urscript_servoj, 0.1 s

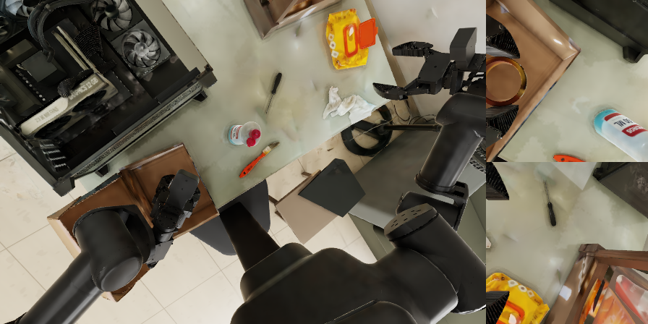R joints 26 -32 -57 -121 18 46 97, 264 -541 262, 48 29 -83, 49 -87 -1, 105. L joints -45 56 -68 -134 102 67 45, 244 92 143, 14 -31 -94, -83 -56 6, 58. Camera 361 21 870, -20 -15 -97, -48 -85 24
servoj([0.4502, -0.5559, -0.9889, -2.1097, 0.3157, 0.8006, 1.6855]) # right
rq_move(0) # right
servoj([-0.7918, 0.9792, -1.1836, -2.3457, 1.7741, 1.1666, 0.7813]) # left
rq_move(115) # left

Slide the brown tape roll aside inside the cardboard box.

servoj([-0.9825, 0.9036, -1.3509, -2.2540, 1.8184, 1.1289, 0.7829]) # left
rq_move(147) # left
